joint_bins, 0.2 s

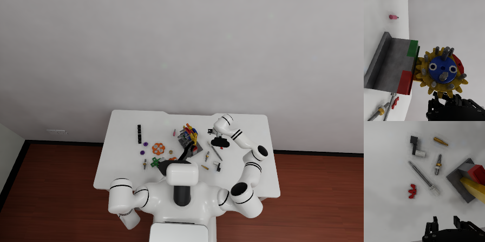R joints 54 91 68 78 50 -86 50, 452 -176 174, 30 3 -95, 10 99 7, 37. L joints 12 -127 -37 -73 -27 -27 105, 363 -45 184, 84 -53 -7, 15 11 98, 41. Camera -157 -18 1373, 50 3 -87, 4 -100 -2

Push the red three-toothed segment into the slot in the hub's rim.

122 133 124 113 123 137 127 153 128 128 128 128 128 128 128 166
